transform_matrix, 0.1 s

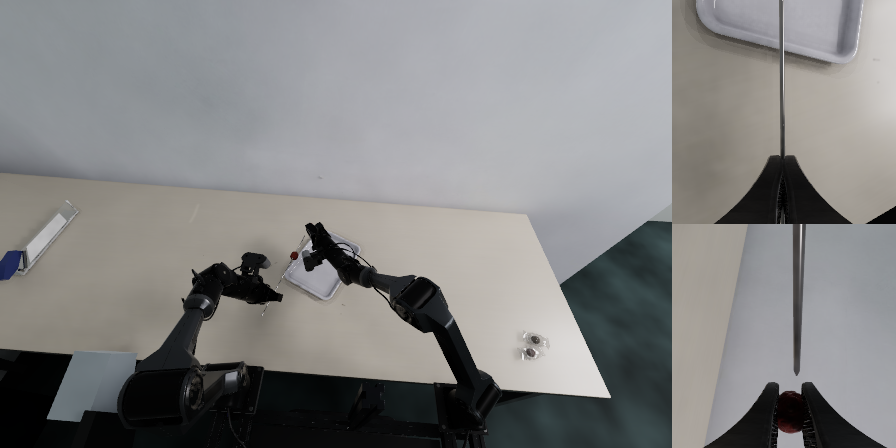R 467 158 142, 75 66 -7, 4 7 100, 12. L 216 237 141, 25 -39 -89, -28 -91 32, 1. Camera -116 30 919, 62 4 -79, 7 -100 1
right matrix: -0.660 0.038 0.750 0.467 0.751 0.067 0.657 0.158 -0.025 0.997 -0.073 0.142; gripper: 0.012
left matrix: 0.928 -0.277 0.251 0.216 -0.166 -0.907 -0.386 0.237 0.335 0.317 -0.888 0.141; gripper: 0.001

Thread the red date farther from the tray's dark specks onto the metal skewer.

right matrix: -0.660 0.041 0.750 0.464 0.751 0.057 0.658 0.158 -0.016 0.998 -0.068 0.145; gripper: 0.007
left matrix: 0.927 -0.278 0.251 0.216 -0.167 -0.907 -0.387 0.237 0.335 0.317 -0.887 0.141; gripper: 0.000
